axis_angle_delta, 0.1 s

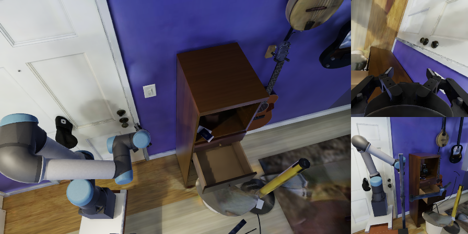R 272 331 155, -11 52 -85, -53 69 49, 85. Camera 446 -258 1325, 1 51 -86, 100 -1 0

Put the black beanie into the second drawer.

position: -7.6 6.9 -1.4; rotation: -0.30 -0.21 0.93 16.7; gripper: 8.5
